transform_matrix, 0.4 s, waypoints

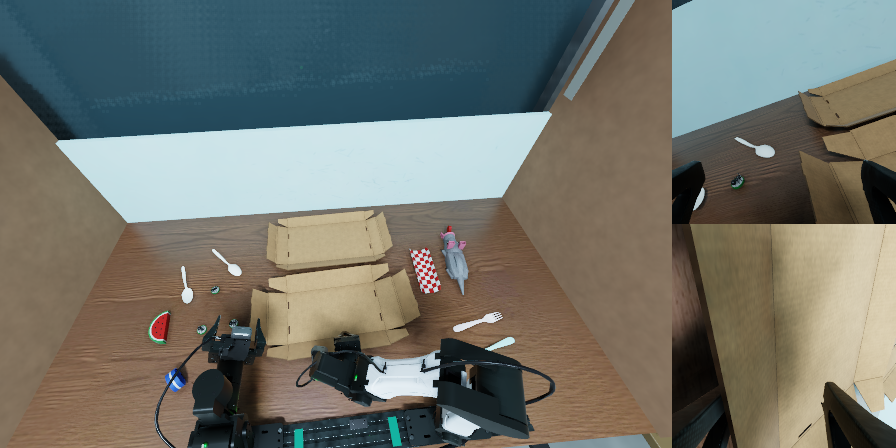R 210 -20 40, 72 4 -70, 70 -1 72, 48. L 238 247 181, 100 -1 -9, -4 -94 -35, 92. Camera -45 9 872, 65 -4 -76, -8 -100 -2
right matrix: -0.022 0.698 0.716 0.210 0.999 -0.006 0.036 -0.020 0.029 0.716 -0.698 0.040; gripper: 0.048
left matrix: 0.078 -0.038 0.996 0.238 -0.350 -0.937 -0.008 0.247 0.933 -0.348 -0.086 0.181; gripper: 0.092

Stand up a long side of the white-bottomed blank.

right matrix: -0.031 0.719 0.694 0.210 0.999 0.051 -0.008 -0.034 -0.041 0.693 -0.720 0.020; gripper: 0.000
left matrix: 0.215 -0.056 0.975 0.228 -0.321 -0.947 0.016 0.233 0.923 -0.316 -0.221 0.176; gripper: 0.050
